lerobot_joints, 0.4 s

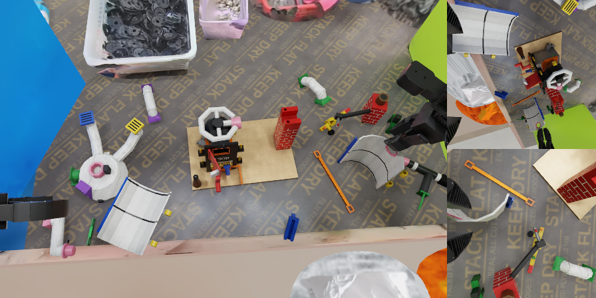R joints -80 -68 69 -99 -13 64 79, 500 -396 176, 15 22 -96, 81 -59 -1, 28. L joints -83 103 -64 -112 147 76 5, 308 277 290, 25 -75 -61, -27 -66 70, 94. Camera 146 3 873, 42 0 -91, 0 -100 0
{"right_j1.pos": -79.9, "right_j2.pos": -67.9, "right_j3.pos": 68.7, "right_j4.pos": -98.7, "right_j5.pos": -13.3, "right_j6.pos": 64.4, "right_j7.pos": 79.2, "right_grip.pos": 29, "left_j1.pos": -83.2, "left_j2.pos": 102.7, "left_j3.pos": -64.2, "left_j4.pos": -112.2, "left_j5.pos": 147.3, "left_j6.pos": 76.2, "left_j7.pos": 4.7, "left_grip.pos": 99}

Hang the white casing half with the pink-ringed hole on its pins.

{"right_j1.pos": -78.4, "right_j2.pos": -67.2, "right_j3.pos": 68.3, "right_j4.pos": -98.4, "right_j5.pos": -14.1, "right_j6.pos": 64.1, "right_j7.pos": 77.3, "right_grip.pos": 30, "left_j1.pos": -83.2, "left_j2.pos": 102.7, "left_j3.pos": -64.2, "left_j4.pos": -112.2, "left_j5.pos": 147.3, "left_j6.pos": 76.2, "left_j7.pos": 4.7, "left_grip.pos": 100}
